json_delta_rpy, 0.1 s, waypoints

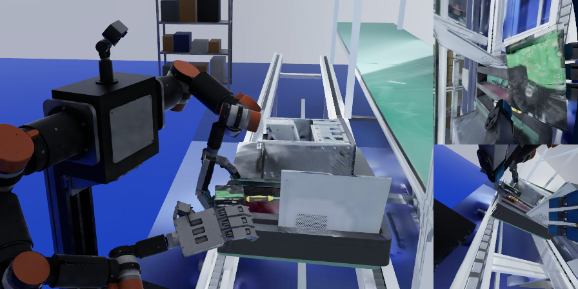R 483 -95 223, -32 72 -62, -95 -25 20, 122, tips -101 -39 148, -151 -184 137, -123 -202 134, -93 -218 133. L 427 208 204, 85 39 -36, -7 -60 -80, 54, tips -102 61 138, -108 129 141, -80 143 138, -51 156 134. Base. Head 26 43. Camera 1051 -1233 935, -41 85 -34, 90 43 0

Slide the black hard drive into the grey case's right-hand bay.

{"right": {"position": {"x": 0.4, "y": 0.9, "z": -0.6}, "rotation": {"roll": -0.3, "pitch": 0.4, "yaw": -0.1}, "grip": 0.88, "thumb": {"thumb_x": 0.0, "thumb_y": -0.2, "thumb_z": 0.0}, "index": {"index_x": 0.4, "index_y": 0.6, "index_z": 0.3}, "middle": {"middle_x": 0.5, "middle_y": 0.6, "middle_z": 0.3}, "ring": {"ring_x": 0.4, "ring_y": 0.6, "ring_z": 0.2}}, "left": {"position": {"x": 0.1, "y": 0.1, "z": 0.0}, "rotation": {"roll": -0.7, "pitch": -0.3, "yaw": 0.0}, "thumb": {"thumb_x": 0.5, "thumb_y": 0.4, "thumb_z": -0.2}, "index": {"index_x": 0.2, "index_y": -0.3, "index_z": -0.1}, "middle": {"middle_x": 0.3, "middle_y": -0.5, "middle_z": -0.2}, "ring": {"ring_x": -0.3, "ring_y": 0.5, "ring_z": 0.2}}, "base": {"forward": 5.1, "left": -8.7, "turn_left": 0.2}, "head": {"pan": -0.3, "tilt": -0.2}}
